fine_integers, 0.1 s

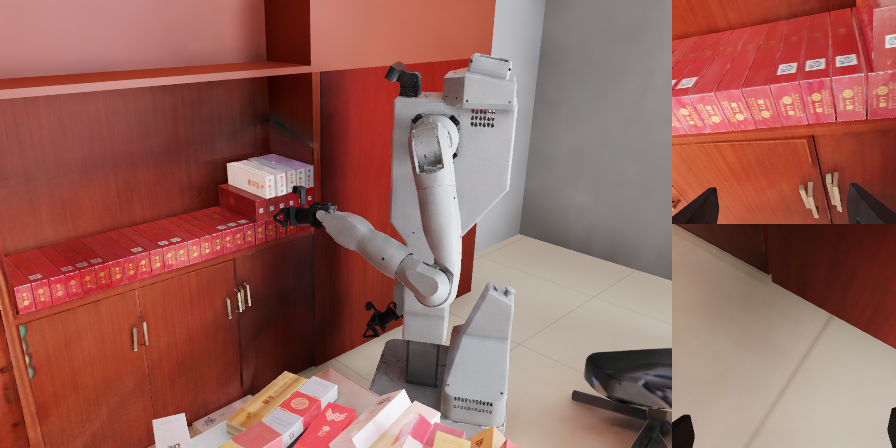R 291 -317 -237, 74 1 -67, 1 -100 0, 89. L 503 166 453, 89 -38 -25, -43 -87 -23, 58. Base. Camera -185 1995 1138, 24 -91 -34, -97 -26 0
29146,-31673,-23662,-28654,-116,-12758,8921,50283,16616,45324,22829,-7548,18630,5843,0,0,0

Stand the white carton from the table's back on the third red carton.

29127,-31666,-23658,-28655,-120,-12754,8905,49349,19767,44740,23487,-7706,18600,5950,-9,-1,4
